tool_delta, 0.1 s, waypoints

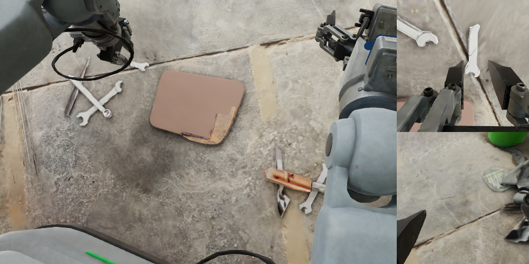R 185 618 296, 19 57 80, 97 1 -23, 101. L -263 811 325, 0 100 1, 26 -1 96, 27. Camera 855, -13 97 19, 99 13 0

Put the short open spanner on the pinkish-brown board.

L500499507500500500501
